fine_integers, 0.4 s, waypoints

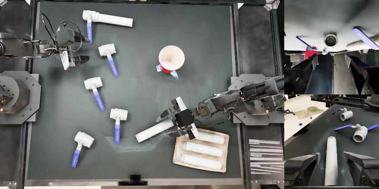R -114 -97 65, -38 78 -50, 90 44 0, 51. L 181 179 68, 24 -82 -51, 96 28 0, 57. Camera -116 6 863, 15 -3 -99, 0 -100 4
-11412,-9709,6525,-11519,-18338,-6637,5088,18069,17875,6778,13177,17698,-7520,5716

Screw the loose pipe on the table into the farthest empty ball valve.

-11410,-9702,6538,-11512,-18325,-6625,5174,18202,16801,5930,13198,17540,-7690,5828
